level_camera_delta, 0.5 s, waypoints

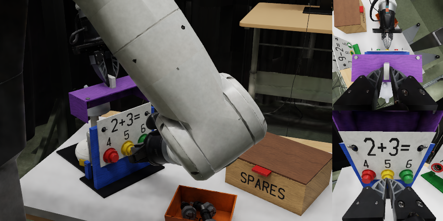R -75 516 885, -62 41 67, 73 0 68, 0. L -141 354 955, 17 97 -19, -74 0 -67, 12. Camera 611, 0 42 91, 100 0 0

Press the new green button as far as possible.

R540502515499500500500 L500500500500500500488
